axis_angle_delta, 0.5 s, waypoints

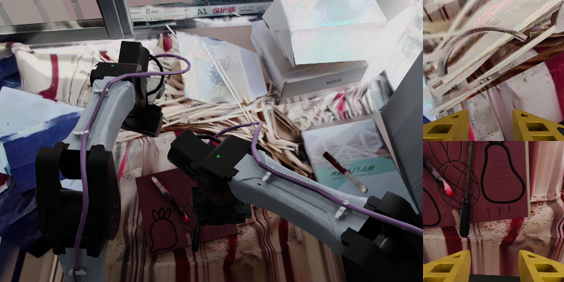R 242 8 102, 0 4 -100, 1 -100 -4, 35. L 476 156 70, 19 -3 -98, -35 -94 -4, 31. Camera -4 42 864, 48 -4 -88, -8 -100 0

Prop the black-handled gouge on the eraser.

right position: -1.4 4.4 -2.8; rotation: -0.22 0.26 -0.94 9.7; gripper: 3.6
left position: -4.4 6.9 3.2; rotation: 0.26 0.26 -0.93 2.2
